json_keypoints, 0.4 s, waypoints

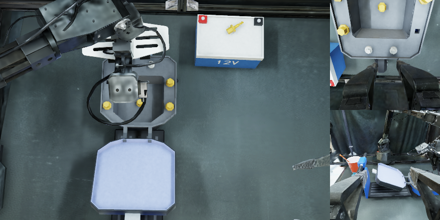R -1 -170 308, 1 100 4, 100 -1 1, 69. L 264 91 132, 2 -3 -100, -7 100 -3, 30. Camera 9 18 883, 19 1 -98, 2 -100 -1
{"right": {"points": [-1.6, -290.2, 303.1, -44.8, -169.9, 307.4, 43.7, -170.7, 308.3]}, "left": {"points": [260.9, 95.0, 252.0, 262.0, 116.4, 131.3, 265.4, 66.6, 132.9]}}

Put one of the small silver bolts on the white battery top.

{"right": {"points": [-1.6, -290.2, 303.1, -44.8, -169.9, 307.4, 43.7, -170.7, 308.4]}, "left": {"points": [257.4, 102.8, 220.0, 258.0, 128.8, 100.2, 258.3, 77.8, 99.9]}}
